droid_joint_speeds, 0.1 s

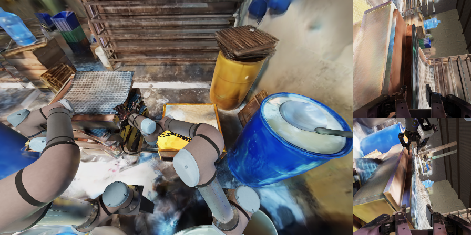R joints 137 -53 87 -203 -78 105, 447 425 1080, 51 84 -19, 33 1 94, 41. L joints 130 -89 100 8 107 -77, 423 755 1084, 88 35 -31, 33 1 94, 40. Camera -109 -3 1724, 62 4 -78, 4 -100 -2

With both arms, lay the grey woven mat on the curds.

[0.00, 0.02, -0.03, 0.01, 0.00, 0.00, 0.54, -0.01, 0.02, -0.02, 0.00, -0.01, 0.00, 0.54]
